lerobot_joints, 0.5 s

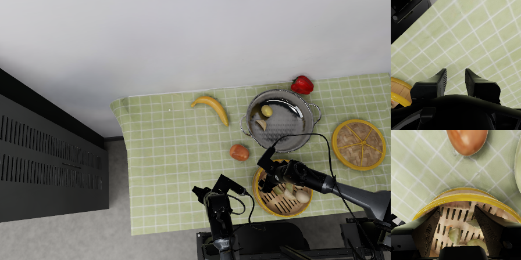R joints 56 119 -86 2 54 15, 233 67 45, 1 13 -99, 70 -71 -9, 68. L joints 5 63 -39 -2 65 40, 175 299 131, 9 1 -100, 59 80 6, 29. Camera 179 356 1058, 26 -3 -97, -9 -100 0
{"right_j1.pos": 55.6, "right_j2.pos": 119.4, "right_j3.pos": -85.7, "right_j4.pos": 1.7, "right_j5.pos": 53.9, "right_j6.pos": 15.0, "right_grip.pos": 68, "left_j1.pos": 4.7, "left_j2.pos": 63.0, "left_j3.pos": -39.3, "left_j4.pos": -1.9, "left_j5.pos": 65.2, "left_j6.pos": 39.7, "left_grip.pos": 29}

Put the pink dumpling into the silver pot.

{"right_j1.pos": 55.5, "right_j2.pos": 117.2, "right_j3.pos": -86.5, "right_j4.pos": 1.6, "right_j5.pos": 56.3, "right_j6.pos": 15.0, "right_grip.pos": 44, "left_j1.pos": 4.7, "left_j2.pos": 63.0, "left_j3.pos": -39.3, "left_j4.pos": -1.9, "left_j5.pos": 65.2, "left_j6.pos": 39.7, "left_grip.pos": 30}
